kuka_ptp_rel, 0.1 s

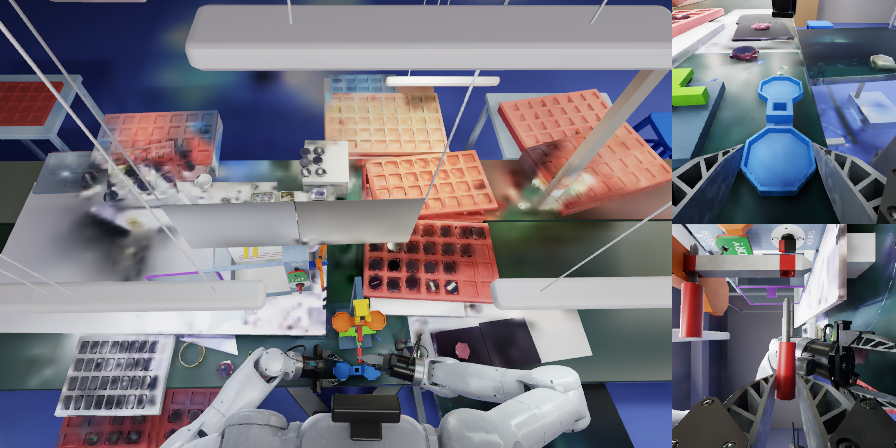R joints -40 -28 -29 -102 123 6 52, 222 -30 151, 18 98 -1, -1 0 -100, 13. L joints 101 -47 -56 -98 -5 -7 -48, 207 29 10, 3 -86 -51, -100 -3 0, 56. Camera 30 56 1284, 49 0 -87, 1 -100 1

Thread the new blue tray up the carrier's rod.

R: GRIP(0.0)
L: PTP_REL {A1 1.11, A2 2.15, A3 -1.44, A4 -3.92, A5 -1.42, A6 2.07, A7 0.08}
L: GRIP(14.8)
